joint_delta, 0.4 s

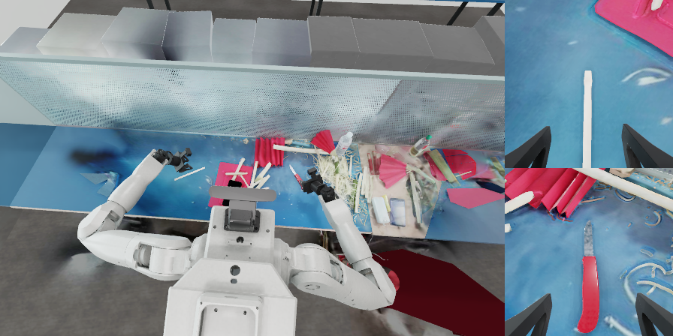R joints 16 -50 5 113 -39 -34 9, 513 -313 103, 70 35 -62, 46 -89 1, 70. L joints 19 67 -34 -93 26 28 50, 565 375 106, 28 -48 -83, -87 -50 0, 58. Camera -85 -45 1314, 47 3 -88, 6 -100 0

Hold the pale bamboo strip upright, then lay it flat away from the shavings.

done
